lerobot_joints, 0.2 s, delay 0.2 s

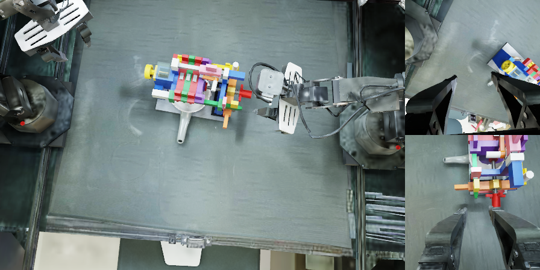R joints 2 -25 44 -15 32 19, 13 -125 182, 11 62 -78, 99 -12 5, 32. L joints 27 -35 26 -1 91 -99, 82 293 260, 4 -11 -99, 58 -81 11, 50. Camera -272 -11 1031, 23 1 -97, 7 -100 0
{"right_j1.pos": 1.6, "right_j2.pos": -24.6, "right_j3.pos": 44.3, "right_j4.pos": -14.8, "right_j5.pos": 31.9, "right_j6.pos": 18.6, "right_grip.pos": 50, "left_j1.pos": 27.0, "left_j2.pos": -34.9, "left_j3.pos": 26.3, "left_j4.pos": -0.6, "left_j5.pos": 91.0, "left_j6.pos": -98.7, "left_grip.pos": 79}

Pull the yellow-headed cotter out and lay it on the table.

{"right_j1.pos": -1.1, "right_j2.pos": -22.5, "right_j3.pos": 45.1, "right_j4.pos": -11.0, "right_j5.pos": 24.2, "right_j6.pos": 15.2, "right_grip.pos": 51, "left_j1.pos": 26.9, "left_j2.pos": -34.7, "left_j3.pos": 25.6, "left_j4.pos": -0.1, "left_j5.pos": 91.2, "left_j6.pos": -98.8, "left_grip.pos": 79}
